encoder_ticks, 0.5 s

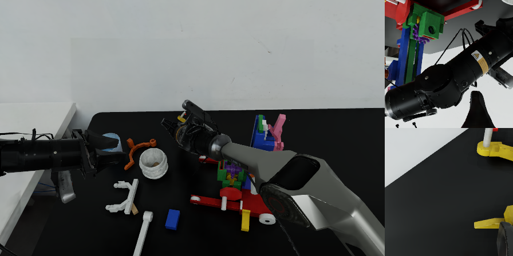R joints 41 153 -124 -40 25 100, 536 90 59, 69 25 -68, -27 -79 -56, 8. L joints 20 97 -50 -73 66 -60, 349 214 217, 42 -77 -48, 85 51 -9, 44. Camera 20 25 635, 68 3 -73, -1 -100 -4
2516,3789,635,1588,2331,3191,8,2280,3157,1482,1218,2799,1363,44

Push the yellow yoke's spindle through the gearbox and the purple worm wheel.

2517,3749,629,1633,2360,3141,0,2280,3157,1482,1218,2799,1363,44
